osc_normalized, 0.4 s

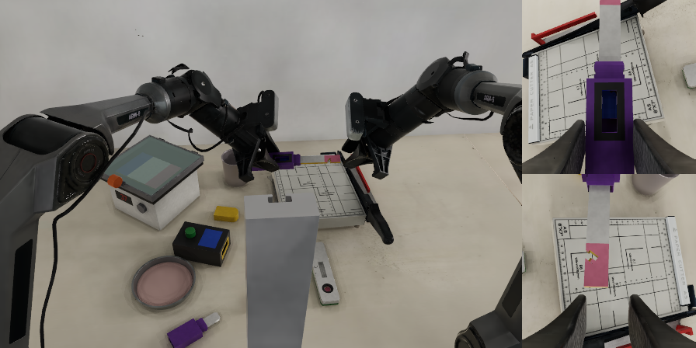R 389 -205 150, 36 44 -82, 93 -13 33, 28. L 405 -57 141, 19 -63 -76, -93 12 -33, 31. Camera -227 20 603, 78 -7 -62, -9 -100 0

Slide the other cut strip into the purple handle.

[0.002, -0.002, 0.002, 0.000, 0.000, 0.000, 0.44, 0.001, 0.000, 0.001, 0.000, 0.000, 0.000, 1.00]
